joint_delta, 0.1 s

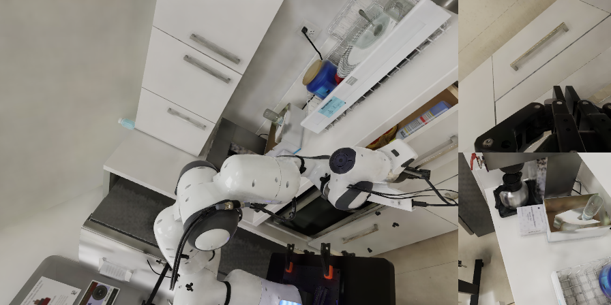R joints -70 55 25 -120 -3 181 -31, 461 -344 -125, 35 10 -93, 36 91 23, 9. Camera 0 -766 542, 49 86 -16, 30 -34 -89

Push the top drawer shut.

R469558559544479512466501
